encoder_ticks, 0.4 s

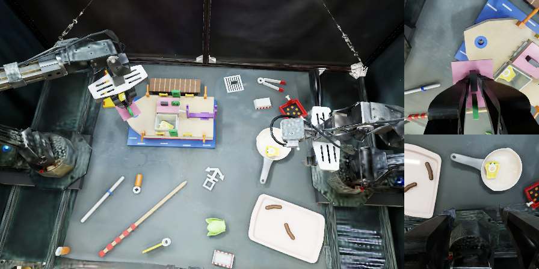R joints -5 -39 34 1 83 -4, 13 -276 233, 1 17 -99, 100 1 1, 57. L joints 30 -9 19 1 85 -96, 141 228 188, -4 10 -99, 58 -81 -11, 9. Camera -208 -18 899, 35 2 -94, 6 -100 0
1989,1609,2440,2057,2995,1999,57,2393,1945,2265,2060,3012,952,9

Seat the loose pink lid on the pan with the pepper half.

1989,1609,2440,2057,2995,1999,58,2360,1999,2199,2083,3051,704,0
